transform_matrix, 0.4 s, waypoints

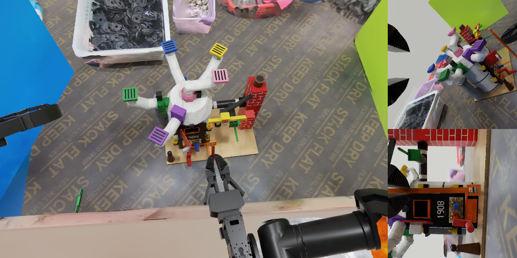R 397 -53 140, 98 19 -9, -20 98 -3, 7. L 418 279 373, 61 -66 -44, 34 72 -61, 38. Camera 146 3 873, 42 0 -91, 0 -100 0
right matrix: -0.085 -0.197 0.977 0.397 -0.045 0.980 0.194 -0.053 -0.995 -0.028 -0.092 0.140; gripper: 0.007
left matrix: -0.720 0.337 0.606 0.418 -0.221 0.717 -0.661 0.279 -0.658 -0.610 -0.441 0.373; gripper: 0.038

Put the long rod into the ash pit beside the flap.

right matrix: 0.025 -0.178 0.984 0.407 -0.011 0.984 0.179 -0.050 -1.000 -0.016 0.023 0.139; gripper: 0.000
left matrix: -0.720 0.337 0.606 0.418 -0.221 0.716 -0.662 0.279 -0.657 -0.611 -0.441 0.373; gripper: 0.039
